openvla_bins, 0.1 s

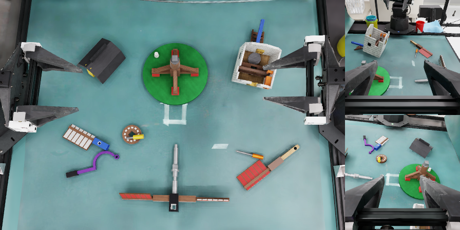R 179 -60 561, -94 0 35, 4 -99 10, 51. L -176 -45 539, 99 5 12, -2 97 -25, 67. Camera 786, -2 -22 -98

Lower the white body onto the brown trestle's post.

129 123 134 131 141 129 155 128 128 128 128 128 128 255
